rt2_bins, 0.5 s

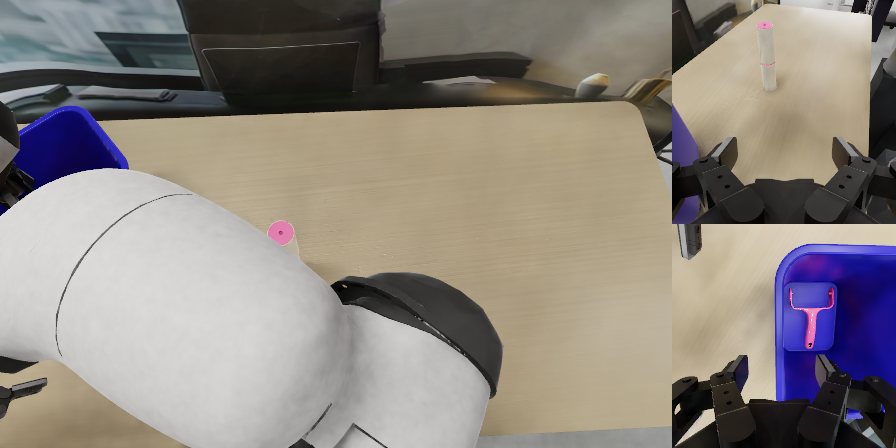R 442 355 318, 7 5 -100, 77 64 9, 60. L 256 363 241, 29 -77 -57, -94 -35 0, 85. Camera 174 -38 862, 37 -1 -93, -3 -100 0

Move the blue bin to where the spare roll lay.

0 128 128 128 128 128 128 75 128 128 128 128 128 128 0
